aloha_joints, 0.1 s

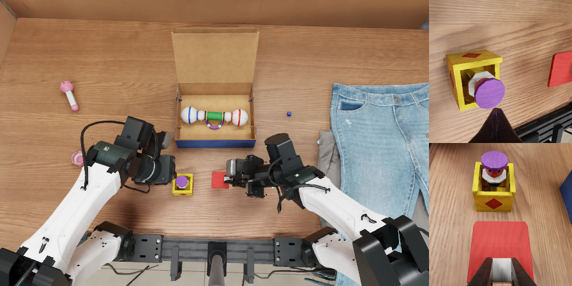R joints 28 75 25 -6 -45 -49, 180 -25 89, 4 81 -58, 100 -1 5, 13. L joints -16 66 41 -53 26 -20, 179 118 120, 6 -48 -88, -2 -88 48, 0. Camera -8 6 910, 33 1 -94, 3 -100 0
[-0.282, 1.158, 0.722, -0.921, 0.455, -0.345, 0.00, 0.489, 1.301, 0.429, -0.099, -0.783, -0.857, 0.14]

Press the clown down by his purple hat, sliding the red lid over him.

[-0.266, 1.189, 0.692, -0.897, 0.523, -0.324, 0.00, 0.536, 1.356, 0.419, -0.020, -0.761, -0.808, 0.06]
